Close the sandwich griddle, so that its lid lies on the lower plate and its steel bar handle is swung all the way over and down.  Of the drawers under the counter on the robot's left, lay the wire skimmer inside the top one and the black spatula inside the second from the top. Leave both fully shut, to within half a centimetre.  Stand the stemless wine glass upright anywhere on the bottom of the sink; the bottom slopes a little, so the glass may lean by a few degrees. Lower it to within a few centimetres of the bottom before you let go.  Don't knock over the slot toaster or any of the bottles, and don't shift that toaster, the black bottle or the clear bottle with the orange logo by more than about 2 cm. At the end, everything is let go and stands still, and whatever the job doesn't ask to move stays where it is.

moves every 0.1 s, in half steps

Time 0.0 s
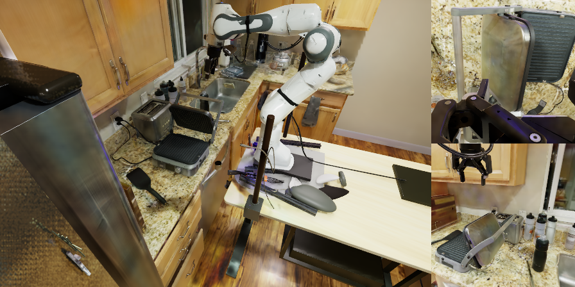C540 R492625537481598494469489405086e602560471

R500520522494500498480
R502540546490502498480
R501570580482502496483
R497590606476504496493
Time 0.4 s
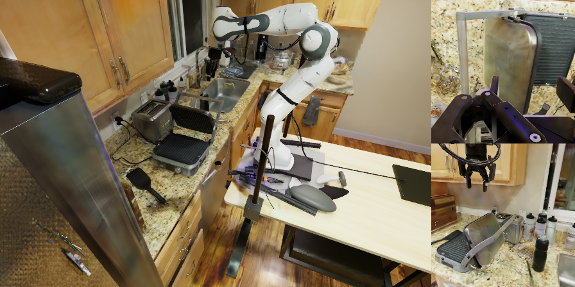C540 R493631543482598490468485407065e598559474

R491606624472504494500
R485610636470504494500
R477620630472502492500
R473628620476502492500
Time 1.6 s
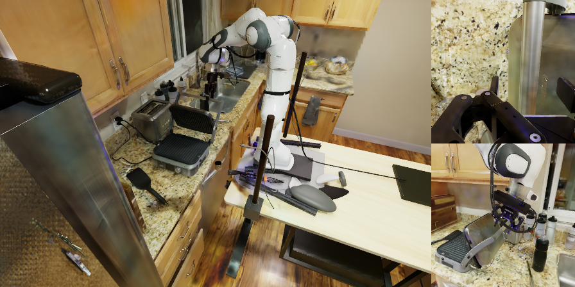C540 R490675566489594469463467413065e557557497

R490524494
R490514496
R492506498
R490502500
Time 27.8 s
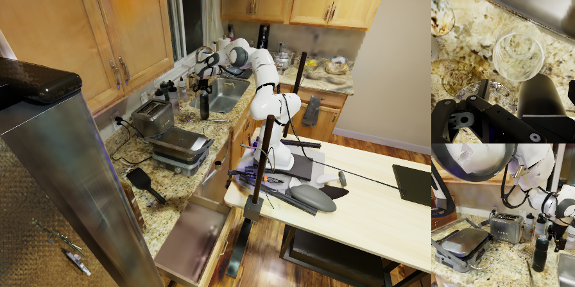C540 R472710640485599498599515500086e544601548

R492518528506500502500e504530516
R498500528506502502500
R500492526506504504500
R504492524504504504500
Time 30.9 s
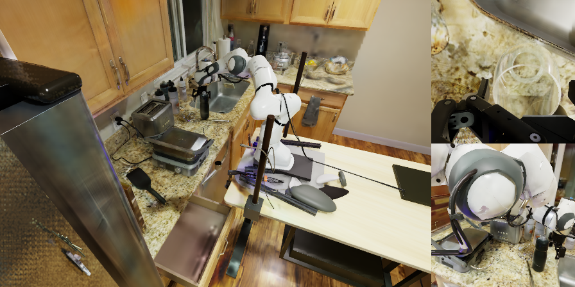C540 R469724645485599502599515500086e543615553

hold
hold
hold
R500498498500500500460
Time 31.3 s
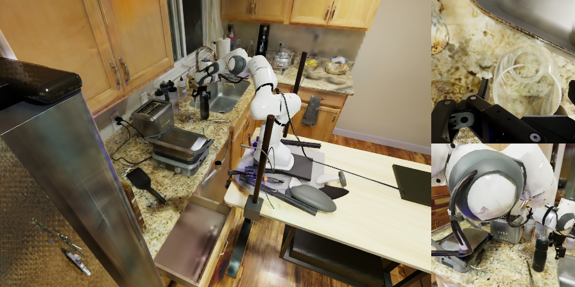C540 R469724645484599502599516500084e543615553

R500498498500500500460
R502498498500500500460
R502498498500500500460
R504468502500500500460
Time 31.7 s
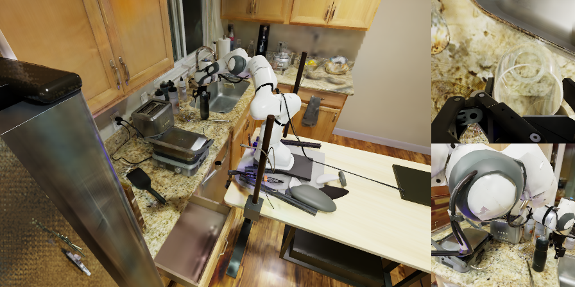C540 R469724645484599502599516500074e543615553

R504436506500500500460
R540418520500510500490
R576404535502520500490
R618420543502530500490
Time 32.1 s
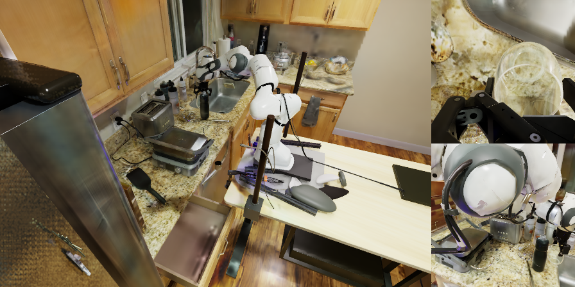C540 R473716651484599504599516495074e546612553

R644444543502536502490
R656470537500540502490
R656486537502542504490
R638524531504540504490
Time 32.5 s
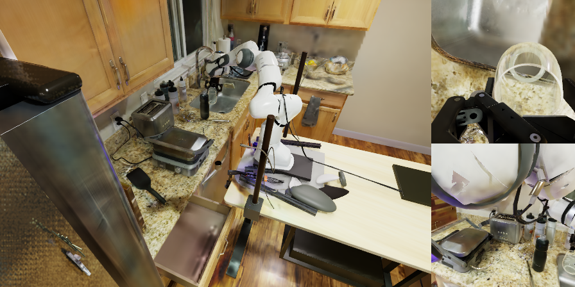C540 R496713660484598508596518476074e556607554

R620554525504536502490
R576596509504524502490
R538626500504516502490
R508646496502508502490
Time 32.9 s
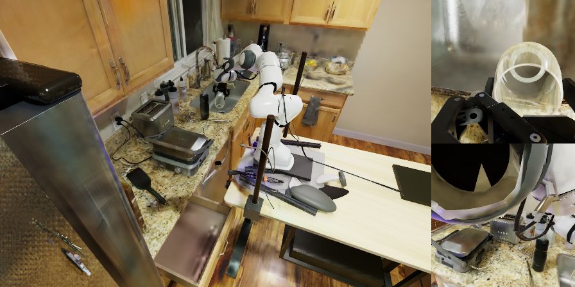C540 R509726662485598510592518466074e560611556

R496658496502504502490
R494658504
R494656516506502500490
R496650522508502500490
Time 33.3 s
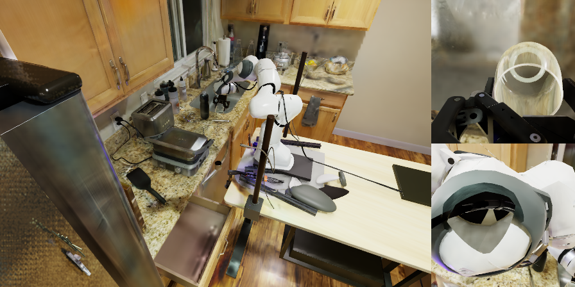C540 R509751658484598508591518463074e558626559

R496646526510500498490
R496628528510498498490
R496612530510496498490
R496588528510496498490
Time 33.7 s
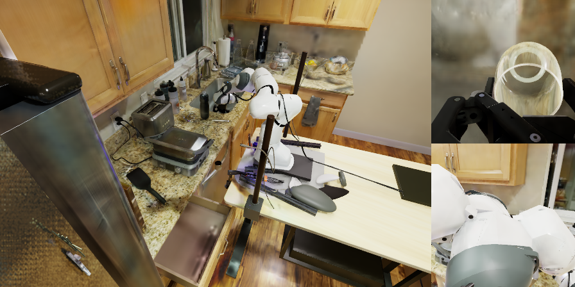C540 R508770658483598509591519462074e556643559

R498572524508496498490
R498550526508496496490
R498536522506496496490
R494526520506496496490
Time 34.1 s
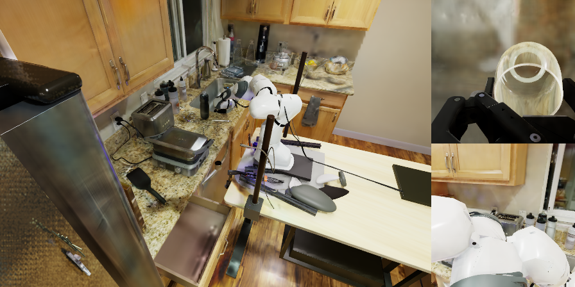C540 R509780658483598510590519461074e555655557

R494522520506494496490
R492512518506494496490
R492506516506494498490
R492498514506494498490
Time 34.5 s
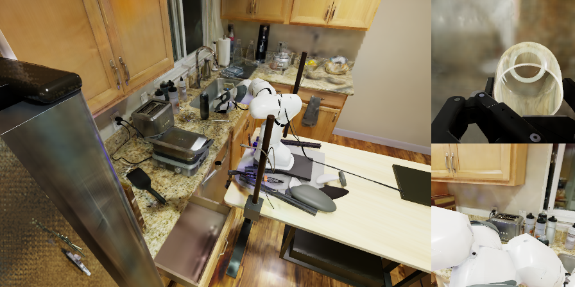C540 R509782660484598511590519461074e554661555

R494496510504494498490
R494496508502494498490
R494496506502494498490
R492496506
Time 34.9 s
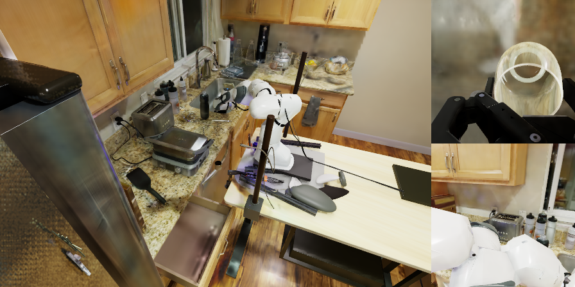C540 R509782660484598511591519463074e553662555

R492498504
R496498502
hold
R504500502
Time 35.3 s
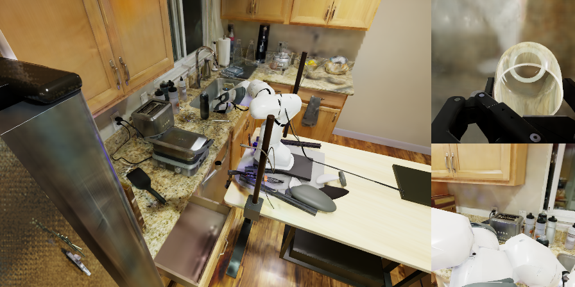C540 R508782661484598512592519464074e552663554

R506500500
hold
hold
hold
hold
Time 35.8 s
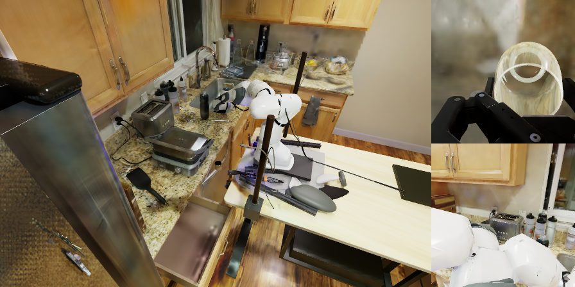C540 R508782661484598512592519464074e552663554

R500500498500500500514
R500498498500500500512
R500498498500500500512
R500498498500500500506
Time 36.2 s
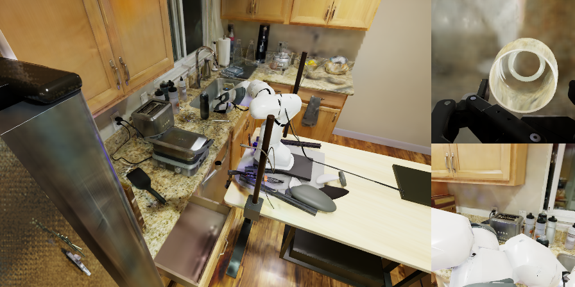C540 R508782661484598512592519464086e552662554

R500468500
R498440500
R498396498
R500360494
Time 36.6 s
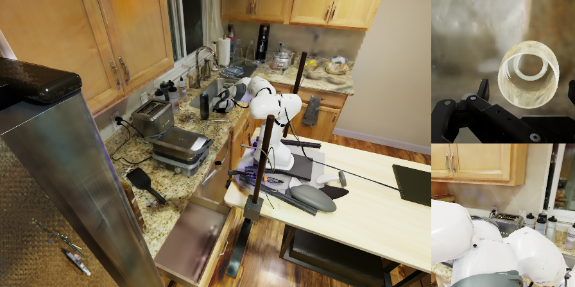C540 R507777663483598514591520465086e553658556

R508332482496508498500
R516318468494514498500
R530318448494526498500
R541320434494534498500
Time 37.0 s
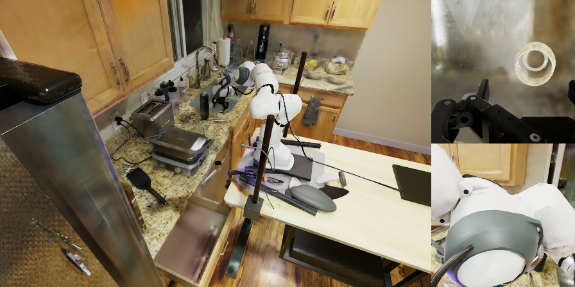C540 R507749666483597515589522459086e555630559

R547334406494546498500
R547344382496558498500e495270424
R541378344496570498500e475282404
R534406314498578498500
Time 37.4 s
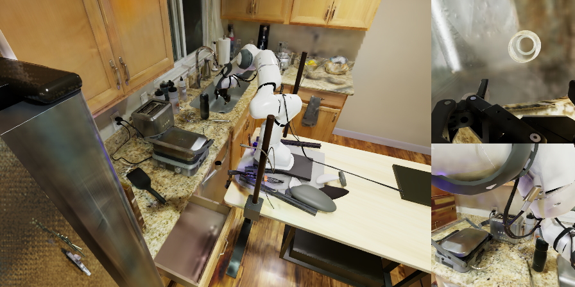C540 R511729655487597518574522436086e555603552

R522438292498582498500
R516458282500584498500
R510470288500584500500
R506476296502584502500
